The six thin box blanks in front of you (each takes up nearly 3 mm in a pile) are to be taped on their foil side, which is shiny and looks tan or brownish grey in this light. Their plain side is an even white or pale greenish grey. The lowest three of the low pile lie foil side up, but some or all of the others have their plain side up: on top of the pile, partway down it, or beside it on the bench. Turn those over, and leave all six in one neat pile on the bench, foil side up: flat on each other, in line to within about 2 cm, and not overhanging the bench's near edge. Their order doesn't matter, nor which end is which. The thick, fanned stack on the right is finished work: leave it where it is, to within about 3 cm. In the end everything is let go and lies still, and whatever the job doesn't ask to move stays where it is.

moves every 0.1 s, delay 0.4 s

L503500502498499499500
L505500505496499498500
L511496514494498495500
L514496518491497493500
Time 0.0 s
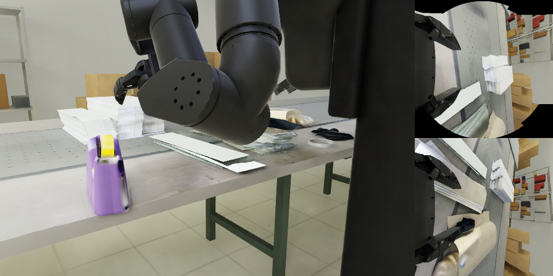C512 R563522540434557549560500580108e636510439 L453522459459557571588503548109e505512350

L518504520483494489485e389471519
L526507525477493485485e335422514
L532525522467491480487e316383537
L528551507455487479493e341369567
L517572495447481479500e380372587
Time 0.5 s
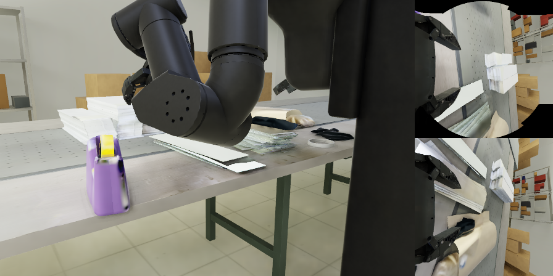C512 R563522540434557549560500580108e636510439 L458522464461563567587502549108e497514362

L504583491442477481500e418392597
L492588491442475484500e449414596
L486584497445475487500e475436593
L486568504458480492500e495457580
L493546514475489495500e508478559
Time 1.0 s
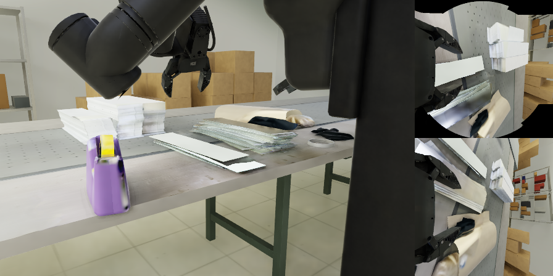C512 R563522540434557549560500580108e636510439 L484520485486579560591485540093e456494379

L501529513490496496500
L503523507496499498500
L502516502
L503512500e498488508
L502506500e496486506
